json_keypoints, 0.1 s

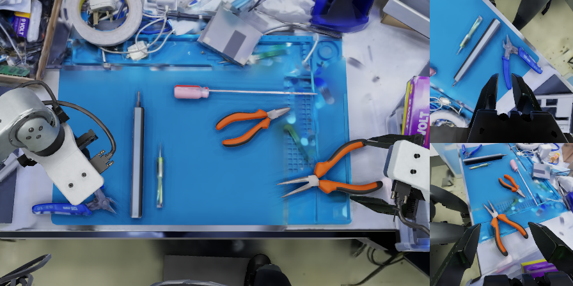R 257 -221 95, 19 73 -66, 97 -26 -1, 76. L 247 190 75, -21 -17 -96, -66 75 1, 21. Camera 141 5 847, 19 -1 -98, 4 -100 2
{"right": {"points": [234.2, -308.6, 174.1, 210.2, -208.6, 95.7, 303.2, -233.7, 94.4]}, "left": {"points": [271.7, 210.3, 191.0, 233.4, 205.4, 75.5, 260.6, 174.4, 75.1]}}

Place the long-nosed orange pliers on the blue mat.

{"right": {"points": [251.8, -297.2, 166.1, 211.3, -209.0, 80.8, 306.8, -218.7, 79.4]}, "left": {"points": [263.8, 242.3, 199.9, 226.8, 231.1, 84.4, 259.9, 205.0, 84.0]}}
